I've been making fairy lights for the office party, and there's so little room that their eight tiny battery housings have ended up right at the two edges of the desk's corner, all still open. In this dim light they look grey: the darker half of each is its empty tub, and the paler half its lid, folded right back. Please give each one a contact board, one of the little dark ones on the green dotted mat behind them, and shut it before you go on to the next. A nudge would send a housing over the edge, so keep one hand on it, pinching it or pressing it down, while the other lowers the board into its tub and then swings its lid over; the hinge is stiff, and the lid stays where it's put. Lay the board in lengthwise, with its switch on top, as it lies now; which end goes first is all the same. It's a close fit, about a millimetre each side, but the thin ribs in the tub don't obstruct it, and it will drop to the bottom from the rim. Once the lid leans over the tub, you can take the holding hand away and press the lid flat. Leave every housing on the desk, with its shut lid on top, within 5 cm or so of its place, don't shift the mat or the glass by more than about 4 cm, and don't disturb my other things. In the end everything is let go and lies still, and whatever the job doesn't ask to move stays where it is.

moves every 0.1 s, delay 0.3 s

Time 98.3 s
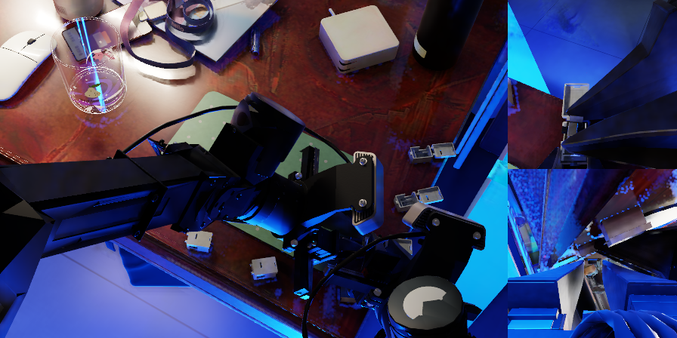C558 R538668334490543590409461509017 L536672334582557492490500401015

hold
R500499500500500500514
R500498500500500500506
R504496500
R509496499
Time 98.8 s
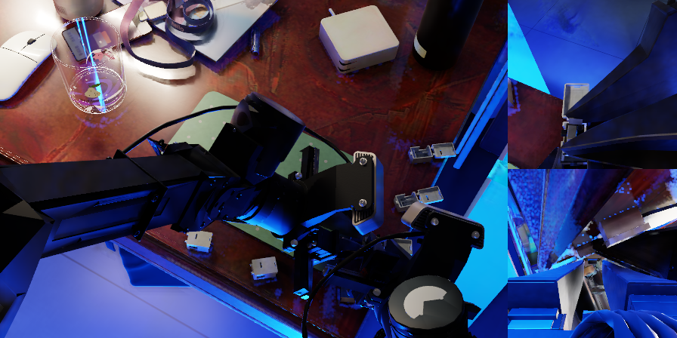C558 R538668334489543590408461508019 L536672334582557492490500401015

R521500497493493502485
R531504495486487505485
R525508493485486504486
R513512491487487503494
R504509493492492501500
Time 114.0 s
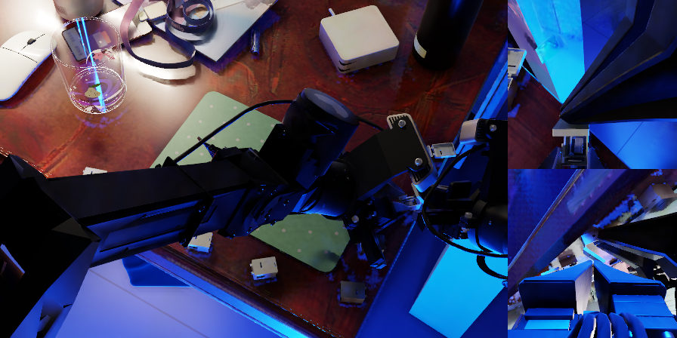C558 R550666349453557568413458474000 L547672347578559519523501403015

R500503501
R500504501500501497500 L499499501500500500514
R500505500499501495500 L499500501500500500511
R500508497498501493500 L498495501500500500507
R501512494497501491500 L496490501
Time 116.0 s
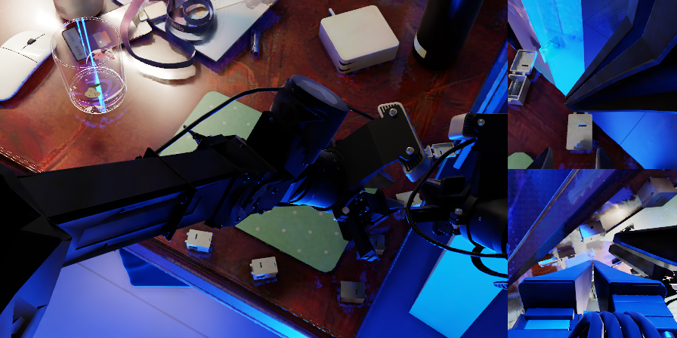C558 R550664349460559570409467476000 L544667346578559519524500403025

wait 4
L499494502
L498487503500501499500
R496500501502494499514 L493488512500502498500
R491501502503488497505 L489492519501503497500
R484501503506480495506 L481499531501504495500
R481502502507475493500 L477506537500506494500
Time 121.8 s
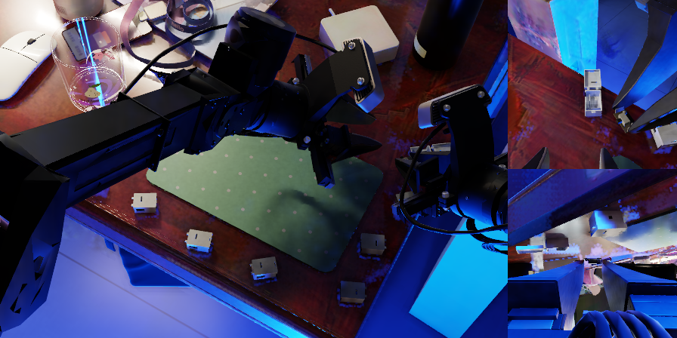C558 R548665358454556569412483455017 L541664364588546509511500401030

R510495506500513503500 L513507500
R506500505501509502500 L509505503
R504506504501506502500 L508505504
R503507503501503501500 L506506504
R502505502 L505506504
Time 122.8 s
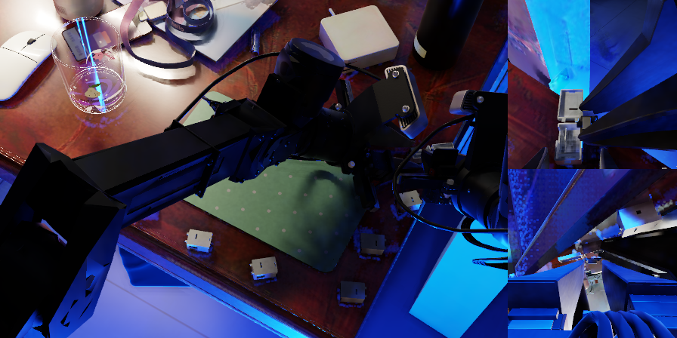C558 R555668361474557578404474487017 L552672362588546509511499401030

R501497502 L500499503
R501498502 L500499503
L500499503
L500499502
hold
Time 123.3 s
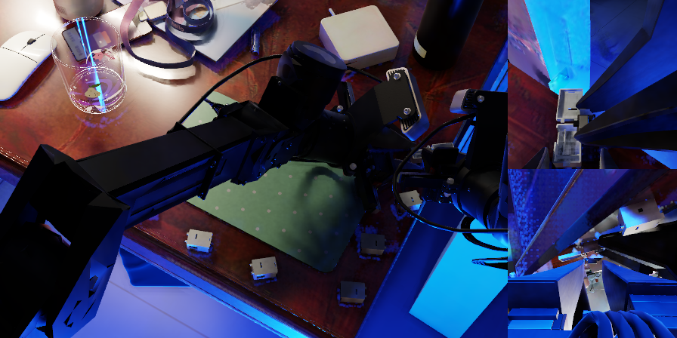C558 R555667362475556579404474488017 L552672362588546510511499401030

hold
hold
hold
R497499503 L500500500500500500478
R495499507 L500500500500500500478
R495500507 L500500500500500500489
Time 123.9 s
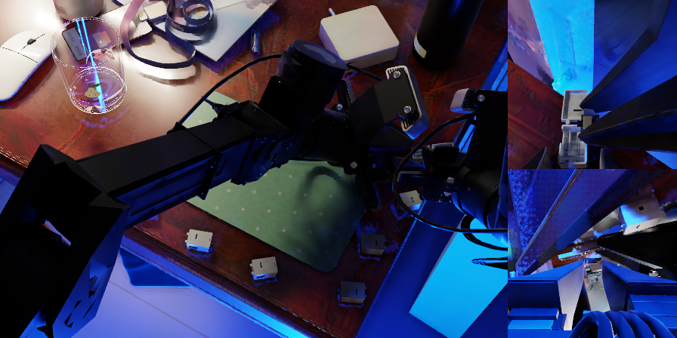C558 R555667362475555579404474488017 L552672363588546511512500401030

R497502504 L500500500500500500494
R498504501 L500500500500500500494
R499504500 L500500500500500500494
R500502500
hold
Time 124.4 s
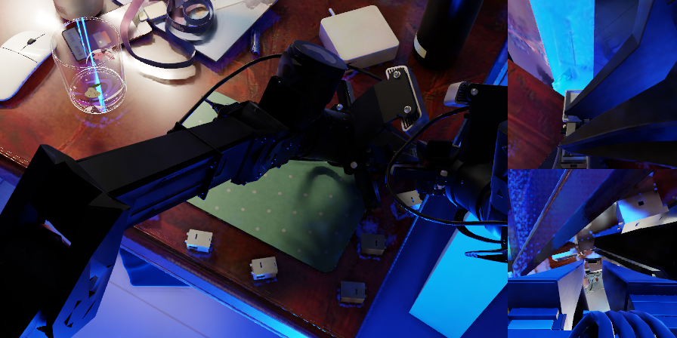C558 R554668364475556579404474488017 L552672363588546511512500401015

hold
hold
R500499500
R500497500500499500500
R500499500
R500502500500498500500
R499501500
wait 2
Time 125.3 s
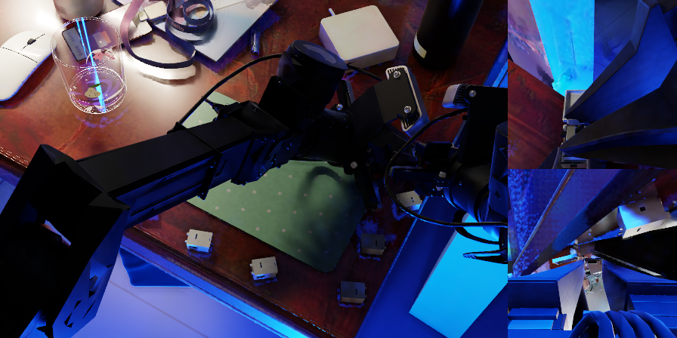C558 R554668364475556579404474488017 L552672363588546511512500401015

hold
hold
hold
hold
hold
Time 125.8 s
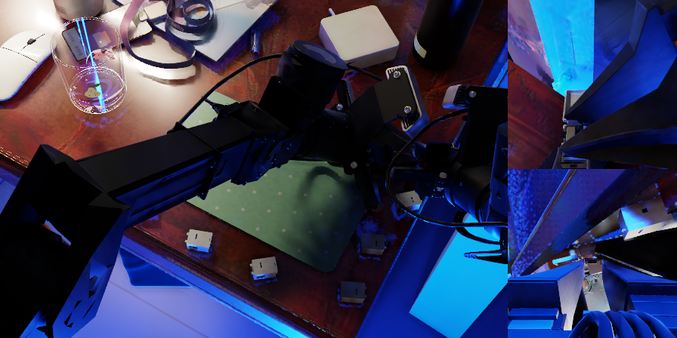C558 R554669364474555579404474487017 L552672363588546511512500401015

hold
R500499500500500500514
R500498500500501500506
R504496501
R509495501
R522496501496496508485
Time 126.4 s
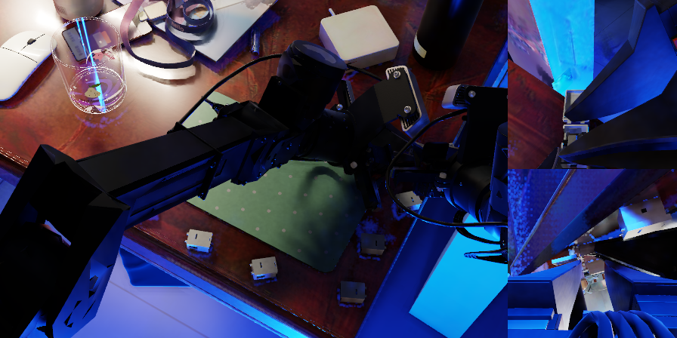C558 R554668364474555579404474486024 L552672363588546511512500401015

R532499502492491515485
R527503500491491515486
R515507496492492512494
R503505495495494506500
R500502497498497502500
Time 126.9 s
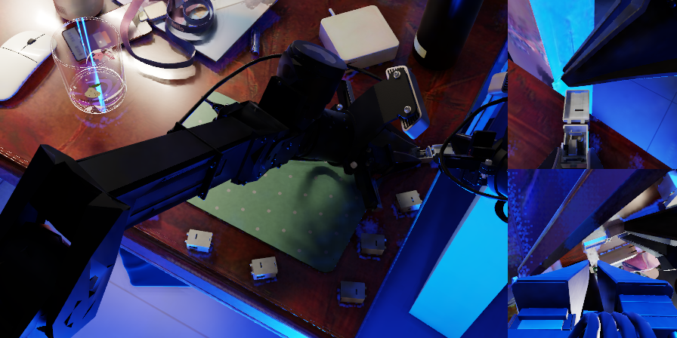C558 R564667366464555575409463484003 L552672363588546511512500401015

R498501498
R498501499
R498501499
hold
hold
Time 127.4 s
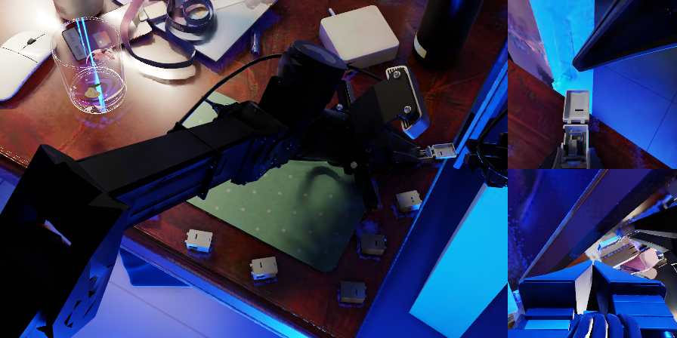C558 R567668365456556571413455481000 L552672363588546511512500401015

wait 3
R498506500 L500501500
R497513500499501501500
R498512500
R500508501
R494502501
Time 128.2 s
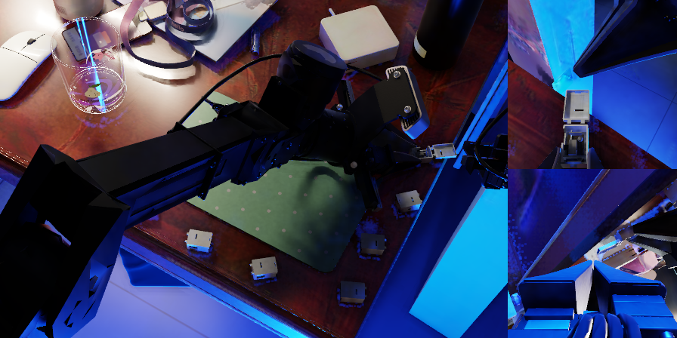C558 R566670365455556570413455481000 L552672363588545511512500401015

R486500499
R489497499
R493492499
R494488499502500501500
R494486499501500500500 L501501499
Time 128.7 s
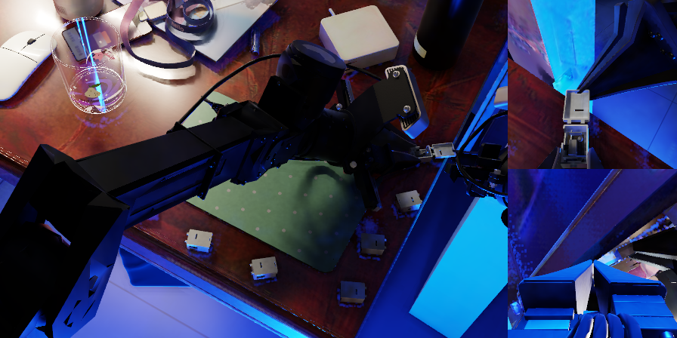C558 R563673365457557570412455483000 L552672363588545511513500401015

R493486499501501499500 L501501499
R495487500501503498500
R493490501501505498500 L499500501
R491493500501506498500 L499499501
R490498499501506498500
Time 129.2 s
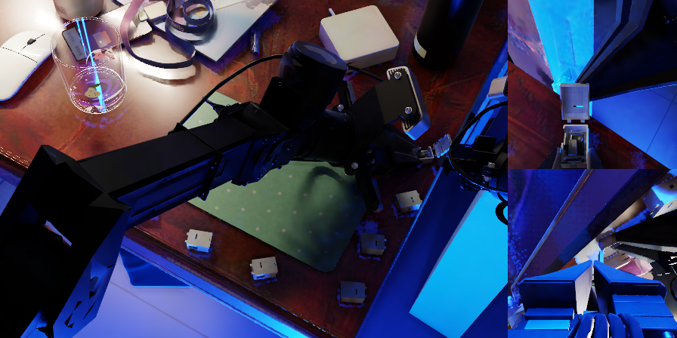C558 R560668364457556571412456482000 L553672363588545511512500401015

R490500500502505498500
R494502501502503499500
R497502501
R500503501
R501503501
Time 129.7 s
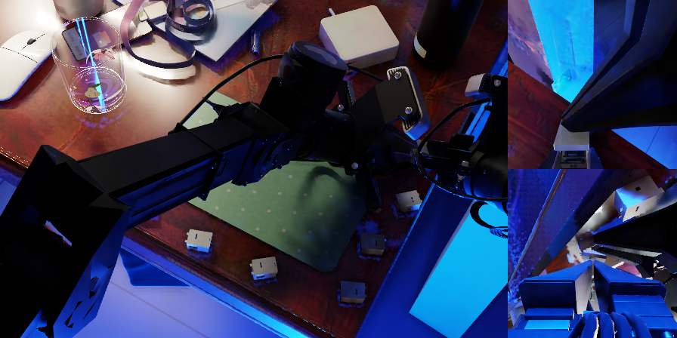C558 R555667364463557573410459486000 L553672363588545511512500401015

R501503501499502497500 L499500500500500500514
R501504500499502495500 L500500500500500500511
R502509496497502493500 L498495500500500500507
R503512494497502491500 L495491500
R503509495497501494500 L493486500
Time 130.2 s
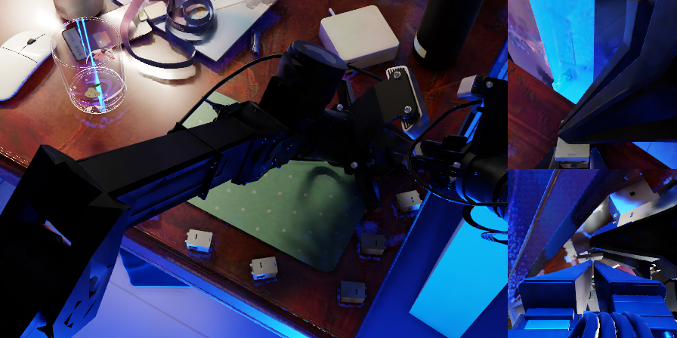C558 R553668364464557574409460486000 L552672363588546511512500401022

R503508495497501496500 L493479499
R502496499500501498500 L496483499
R501483504503501499500 L498491499
R507482503 L500497498
R513484502501501499500 L500496498
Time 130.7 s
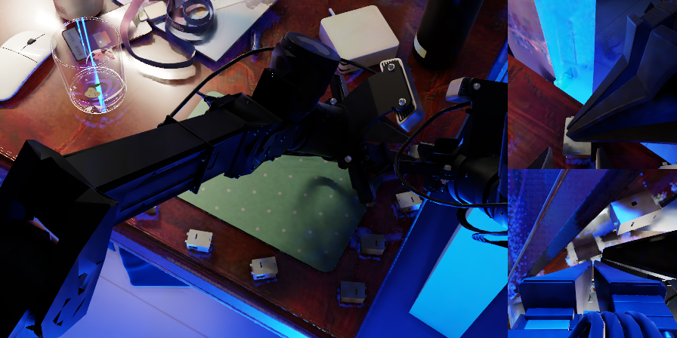C558 R553669364468559574407466486000 L550669363588546511513499401025

R511493500 L501495499
R505498499 L501495499
R501498500 L501496499
R501497501 L501496499
R501497501 L501497499
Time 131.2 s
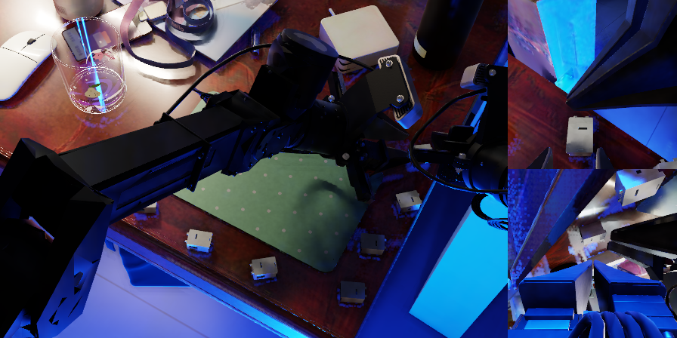C558 R556664365468559574407467486000 L550668363588546511513499401025

R502497501
R501498500
hold
hold
hold
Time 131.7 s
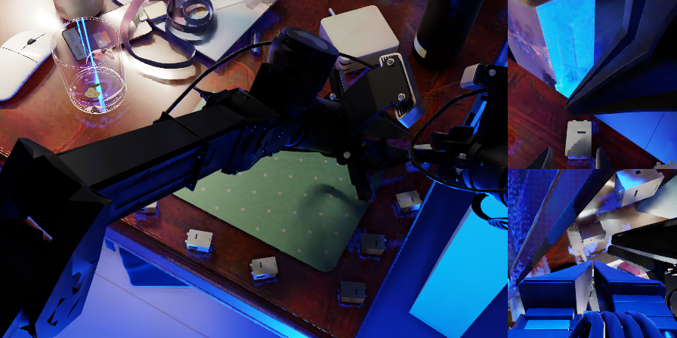C558 R556664364468559574407467486000 L550667363588546511513499401025

hold
R504494492500500500514 L498494500
R507489485500500500506 L497487500
R511484475499500500524 L490482499
R512483468499499500521 L483481498
R511483470498499501528 L473476496499500501510
R509484475498499501517 L465472497499500501510
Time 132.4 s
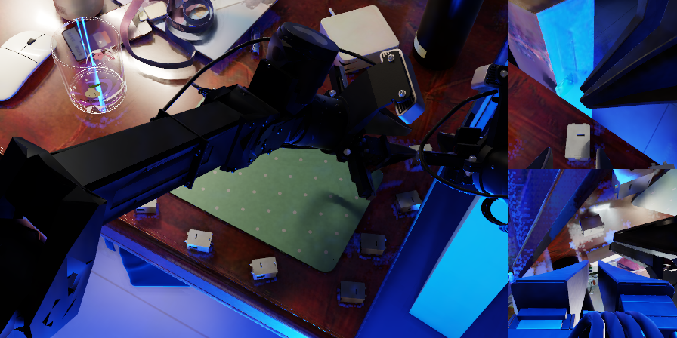C558 R558660361469558575406468486011 L549664362588545511512500401025

R505493481498499500515 L468480498499500500517
R503501486498499500508 L474492498499500500513
R501505492 L482504498499500501510
R500503497 L489504497
R499502499 L495501499
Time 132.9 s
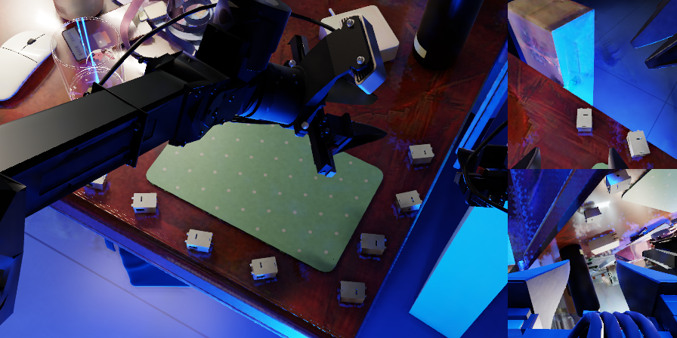C558 R563651350469558575406468487048 L536651361589545511513500401043

R499502499 L498499500
R499502499
R499502499
R499502499
R499502499
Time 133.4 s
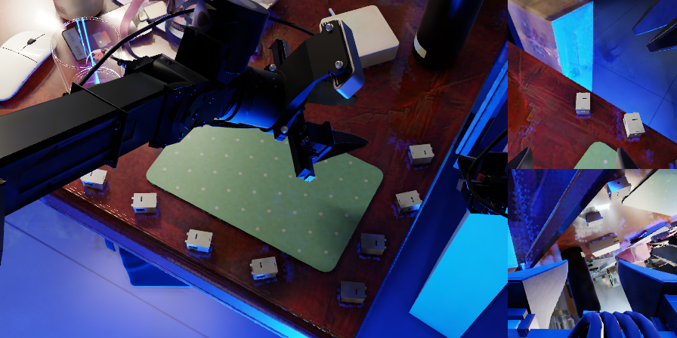C558 R563652349469559575406468487050 L533652360589545511512500401050

hold
hold
hold
hold
hold
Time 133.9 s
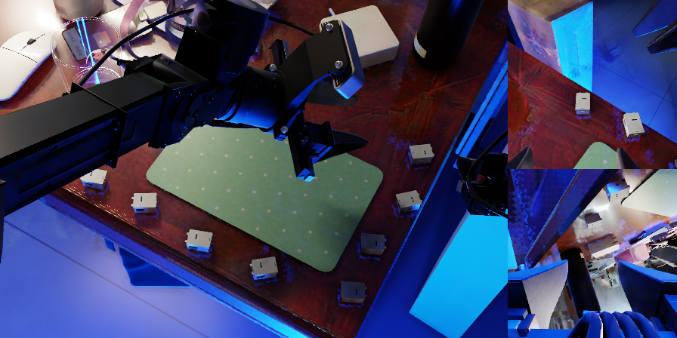C558 R563652348469559575407467486050 L533652360589545511512500401050

hold
hold
hold
hold
hold
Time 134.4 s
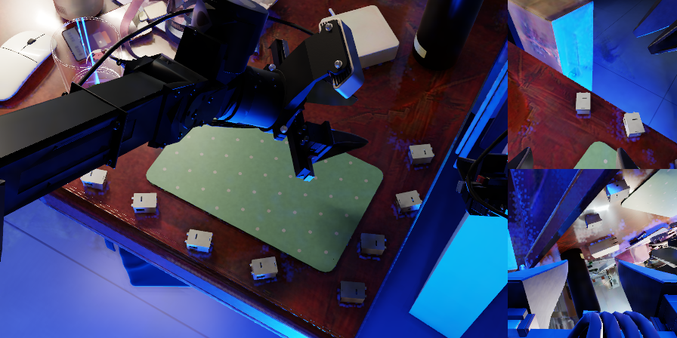C558 R563652348469559574407467486050 L532652360589545511512500401050

hold
hold
hold
hold
hold
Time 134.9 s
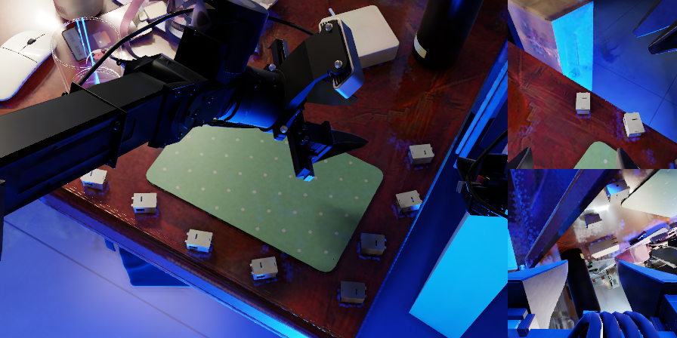C558 R563652348469559574407467486050 L532652360589545511512500401050

done
